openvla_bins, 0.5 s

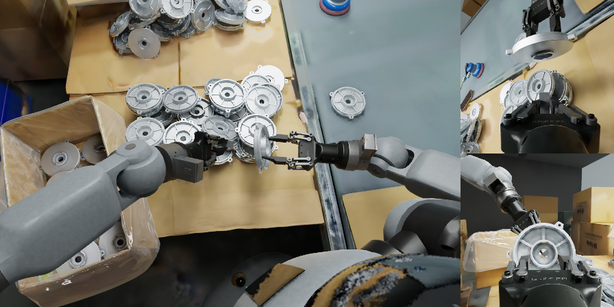R 92 -14 809, -99 -9 4, 10 -92 38, 49. L -11 -24 833, 54 -19 82, -7 96 27, 18. Camera 983, 0 -38 -92

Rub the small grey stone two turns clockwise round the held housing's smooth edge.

128 128 128 128 128 128 12 155 89 110 152 144 126 0
